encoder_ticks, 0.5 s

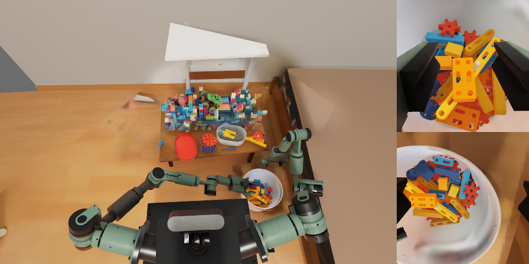R joints 127 -67 -71 -101 28 143 8, 403 -463 4, -2 1 -100, 0 -100 -1, 75. L joints 18 115 18 -51 -74 9 -10, 299 -342 -102, -2 -79 -62, -100 3 0, 42. Camera -130 -16 1263, 54 0 -84, -5 -100 -2
3492,1288,1238,901,2372,3680,2140,75,2250,3353,2258,1473,1201,2149,1939,42

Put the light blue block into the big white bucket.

3492,1288,1238,901,2372,3680,2140,75,2082,3287,2146,1305,1163,2375,1877,34
